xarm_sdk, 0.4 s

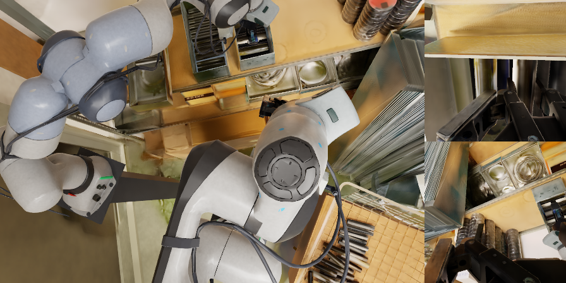R 352 -332 873, 47 1 -88, -3 100 -1, 87. L 642 -103 527, -3 -1 -100, 87 49 -3, 26. Camera 162 -320 1505, 9 22 -97, 35 -92 -17
right.set_servo_cartesian([352.1, -332.0, 873.4, -179.5, 28.1, -178.3])
right.set_gripper_position(844)
left.set_servo_cartesian([642.5, -103.0, 527.1, -178.0, -0.5, 119.6])
left.set_gripper_position(251)

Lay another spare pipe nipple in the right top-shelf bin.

right.set_gripper_position(850)
left.set_servo_cartesian([646.9, -106.5, 523.1, -178.0, -0.5, 120.0])
left.set_gripper_position(396)
